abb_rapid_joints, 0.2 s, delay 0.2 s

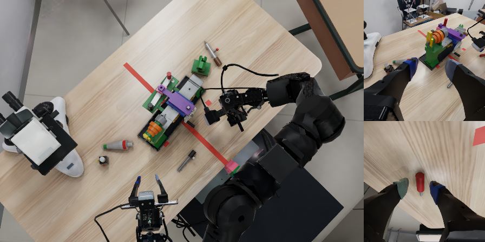R joints 28 31 -69 78 31 17 -67, 196 -140 25, -7 -16 -99, 94 -35 -1, 36. L joints 46 -59 -11 93 -30 -30 -36, 215 238 218, 75 -61 -26, -63 -78 0, 44. Camera 67 239 1402, 17 -16 -97, -69 -72 0
T_ROB_R: MoveAbsJ [28.0,30.9,-68.5,78.4,31.2,17.1,-66.9], vmax, fine, tool0;
T_ROB_R: g_MoveTo 35.5;
T_ROB_L: MoveAbsJ [46.4,-59.2,-11.1,93.1,-29.9,-29.9,-36.5], vmax, fine, tool0;
T_ROB_L: g_MoveTo 44.1;

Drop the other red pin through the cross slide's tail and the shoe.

T_ROB_R: MoveAbsJ [27.4,30.1,-68.8,75.6,29.8,17.3,-64.5], vmax, fine, tool0;
T_ROB_R: g_MoveTo 4.9;
T_ROB_L: g_MoveTo 44.0;
